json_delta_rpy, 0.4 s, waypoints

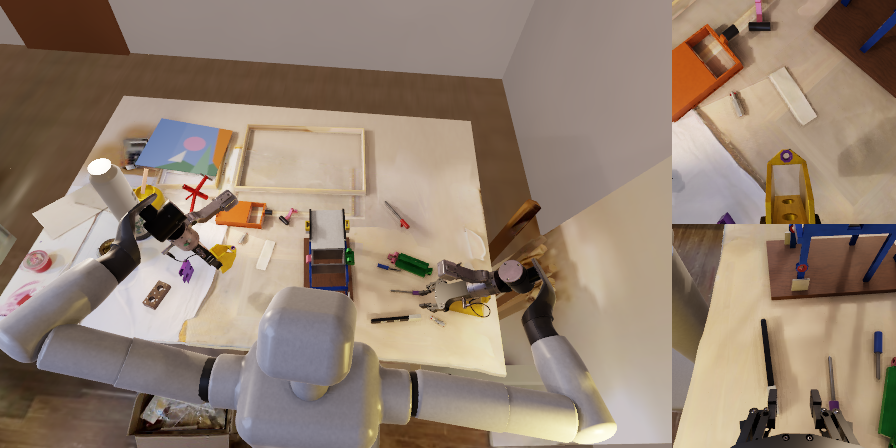R 302 -283 100, 3 74 -67, 100 -1 3, 31. L 356 317 150, 20 -17 -97, -65 -76 0, 42. Camera -195 -36 1152, 57 1 -82, 6 -100 3

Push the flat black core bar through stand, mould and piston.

{"right": {"position": {"x": -14.7, "y": -34.0, "z": -40.0}, "rotation": {"roll": -4.6, "pitch": 1.9, "yaw": 9.2}, "grip": 0.45}, "left": {"position": {"x": -0.1, "y": -0.2, "z": -0.1}, "grip": 0.42}}
